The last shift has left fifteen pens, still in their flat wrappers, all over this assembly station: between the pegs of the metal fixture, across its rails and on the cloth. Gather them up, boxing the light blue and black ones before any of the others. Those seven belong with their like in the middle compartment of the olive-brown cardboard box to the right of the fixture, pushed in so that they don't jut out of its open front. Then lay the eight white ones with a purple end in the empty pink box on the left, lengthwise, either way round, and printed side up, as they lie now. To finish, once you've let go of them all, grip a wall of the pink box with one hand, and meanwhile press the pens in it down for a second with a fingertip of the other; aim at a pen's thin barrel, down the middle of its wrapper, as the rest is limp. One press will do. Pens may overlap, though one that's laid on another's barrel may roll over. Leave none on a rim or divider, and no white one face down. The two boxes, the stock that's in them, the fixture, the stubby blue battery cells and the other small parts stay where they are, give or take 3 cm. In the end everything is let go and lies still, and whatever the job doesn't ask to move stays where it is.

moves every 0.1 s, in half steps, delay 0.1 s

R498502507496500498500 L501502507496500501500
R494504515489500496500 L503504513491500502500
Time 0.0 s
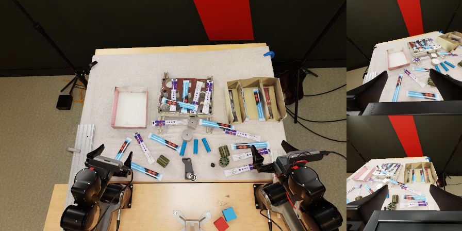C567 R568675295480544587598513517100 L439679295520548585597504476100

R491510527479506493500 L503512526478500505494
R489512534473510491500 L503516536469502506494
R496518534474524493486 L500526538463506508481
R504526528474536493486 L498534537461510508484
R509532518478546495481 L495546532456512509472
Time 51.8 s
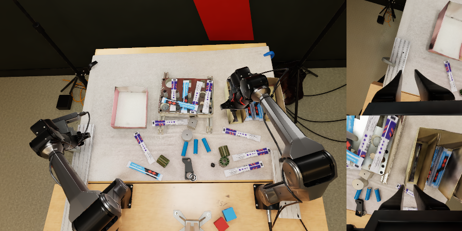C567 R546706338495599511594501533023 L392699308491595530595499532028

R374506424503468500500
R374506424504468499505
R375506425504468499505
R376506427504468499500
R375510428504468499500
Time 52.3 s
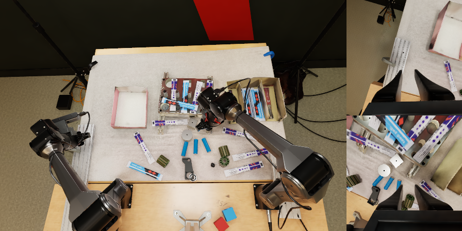C567 R520708321492599509584502555028 L392699308491595530595499532028

R371510431504468499500
R367508432506468501500
R367506432506468501500
R369506430505468503500
R369508430504468502500
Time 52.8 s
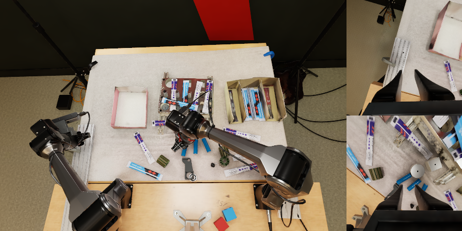C567 R492711305490599507566501575028 L392699308491595530595499532028

R369508428504466502500
R368508426504466502500
R372508422503466500500
R378516423504468499500
R382524425503468498500
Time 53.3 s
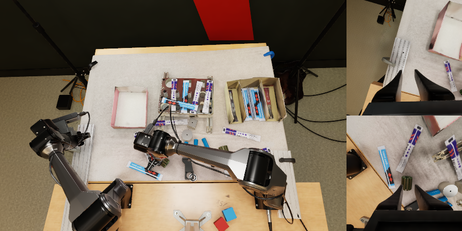C567 R465715290488599505548501588028 L392699308491595530595499532028

R410524441503474498500
R434522455502478499500
R466512476502488499500
R484502490503494500500
R493496495
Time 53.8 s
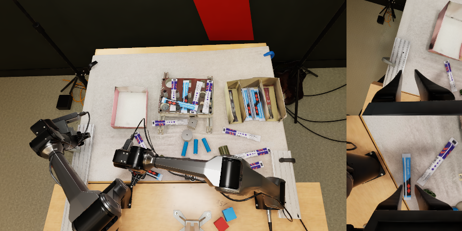C567 R455720283489599504539501592028 L392699308491595530595499532028

R495492497
R495492497
R496492498
R497494500
R499496498
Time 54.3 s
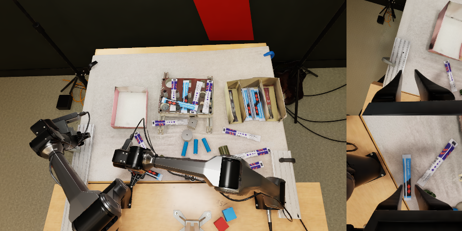C567 R455719283488599504539501592028 L392699308491595530595499532028

hold
hold
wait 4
R497514500
R497530500500498503500
R494556499
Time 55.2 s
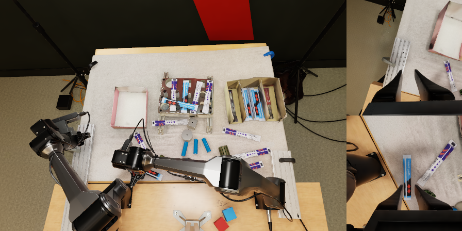C567 R454721283487599505538500593028 L392699308491595530595499532028

R493578498501496504500
R493576498
R494568499
R496548501
R497532500
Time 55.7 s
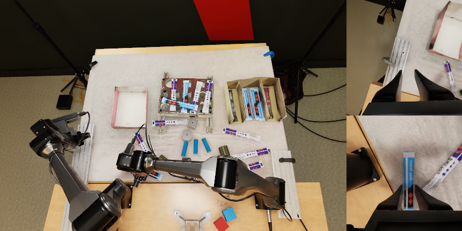C567 R454732283486599505536500593028 L392699308491595530595499532028

R500520500500500503472
R500514500501500502472
R503514500500500500485
R506514501499500498492
R506514501499500498492
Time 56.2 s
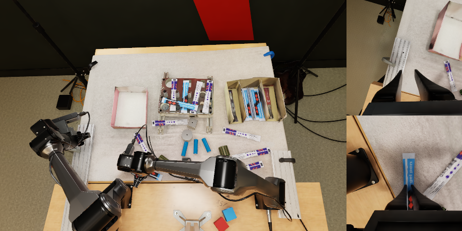C567 R453733283485599506536500593009 L392699308491595530595499532028

R506514501500500500492
R506506501
R506498501
R506472501
R506446501
R516420513
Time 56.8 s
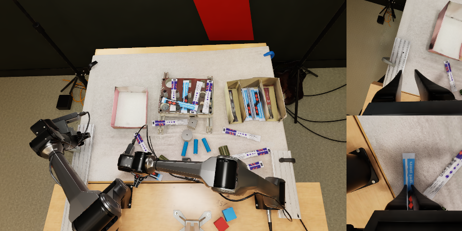C567 R454732283486599505536500593009 L392699308491595530595499532028

R520396525
R522406531
R524426537
R517454528
R511474517
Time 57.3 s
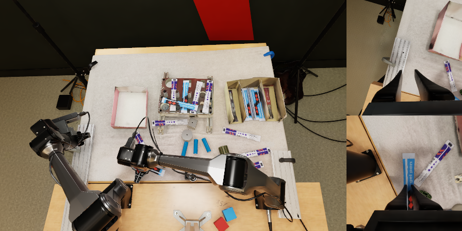C567 R457719287485599506535499594009 L392699308491595530595499532028

R507482505
R506484501
R504484502
R504484502
R502486503
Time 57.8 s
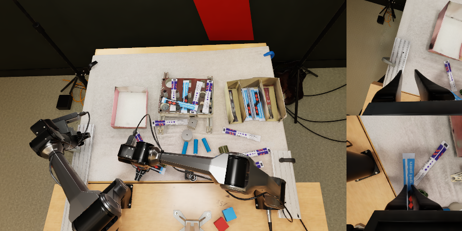C567 R458718288486599506535499594009 L392699308491595530595499532028

R500488503
R498492501
R497494500
R497496500
R497498500
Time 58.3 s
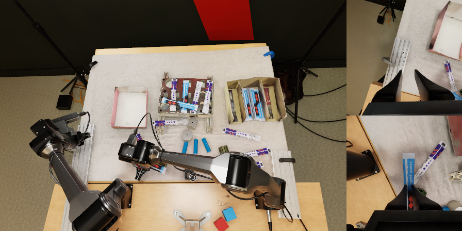C567 R458717288485599506536500593009 L392699308491595530595499532028

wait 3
R516492510500506500492
R533484520500510500492
R572478540499520498492
R604480558499528498492
R623486569498536497492
R627492573499538498492
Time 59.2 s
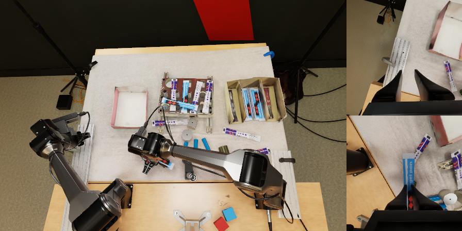C567 R475711297486599507549501587009 L392699308491595530595499532028

R627494573502538499492
R627496573502536499492
R627494573502536499492
R629494574502536499492
R629494574500536497492
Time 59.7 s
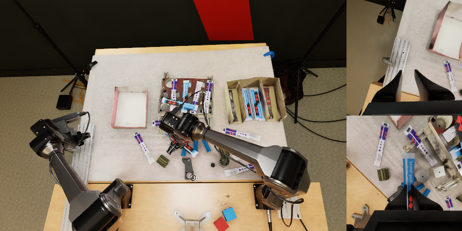C567 R501707313488599510570501571009 L392699308491595530595499532028

R630496571500536497492
R629496569500534497492
R632498567498534497492
R633500566498534497492
R634502563496534498492
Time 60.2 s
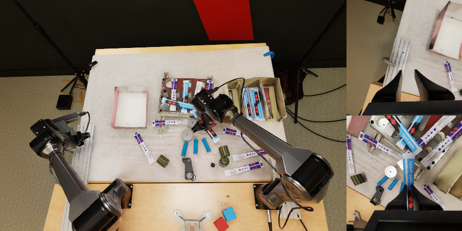C567 R528704329491599515587500550009 L392699308491595530595499532028

R634506560495532497492
R631508560495532497492
R630510561495532497492
R628510565496532498492
R627518568496532498492
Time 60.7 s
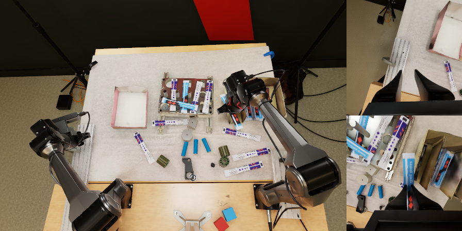C567 R555703343496599516596500527009 L392699308491595530595499532028

R627526568494532499492
R620536566494532499492
R615544565496530501492
R582568555496520501492
R551590549498512501492
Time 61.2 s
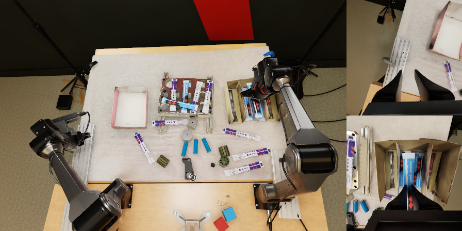C567 R578710355499599514600500506009 L392699308491595530595499532028

R521600537
R504602528
R498582514
R499562506
R498538501
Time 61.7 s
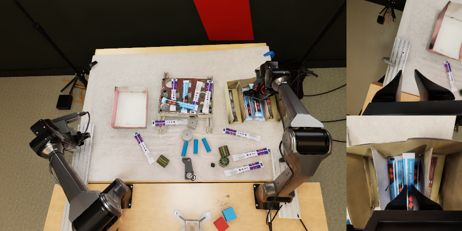C567 R579724360499599515600501504009 L392699308491595530595499532028

R498524497
R498520494
R498520494
R498520494
R498520494
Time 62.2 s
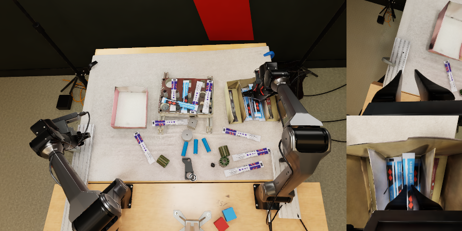C567 R579724360499599515600501504009 L392699308491595530595499532028

R498518494
R499512496
R499504498
hold
hold
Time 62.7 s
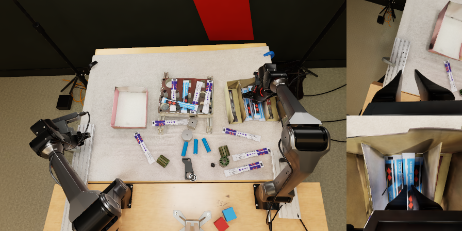C567 R579726359499599514600501505009 L392699308491595530595499532028

hold
R500500500500500500514
R500500500500500500508
R500500500500500500505
hold
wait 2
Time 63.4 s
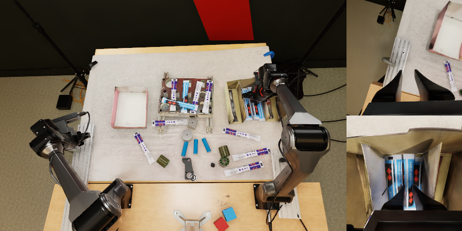C567 R579726359499599514600501505016 L392699308491595530595499532028

hold
R500488497
R499478496
R499444488
R498412484
R481392482502492499500
R465390482504484499500
R434416484503470500504
